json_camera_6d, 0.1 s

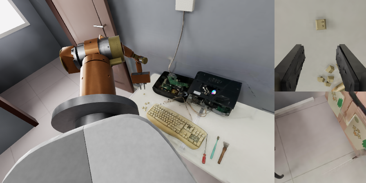R 851 579 340, 74 20 64, 41 62 -67, 84. L 49 -31 1172, 17 78 60, 98 -4 -21, 26. Base. Head 65 56. Camera 952, -18 -64 -74
{"right": {"position": [0.851, 0.579, 0.340], "rotation": [0.535, -0.757, -0.375, 0.412, 0.621, -0.667], "gripper": 0.084}, "left": {"position": [0.049, -0.031, 1.172], "rotation": [0.143, -0.619, 0.773, 0.976, -0.043, -0.215], "gripper": 0.026}, "base": [0.000, 0.000, 0.000], "head": [1.138, 0.969]}

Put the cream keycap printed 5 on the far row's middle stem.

{"right": {"position": [0.851, 0.579, 0.340], "rotation": [0.534, -0.758, -0.375, 0.413, 0.621, -0.667], "gripper": 0.084}, "left": {"position": [0.053, -0.018, 1.197], "rotation": [0.080, -0.555, 0.828, 0.984, -0.087, -0.153], "gripper": 0.022}, "base": [0.000, 0.000, 0.000], "head": [1.137, 0.969]}
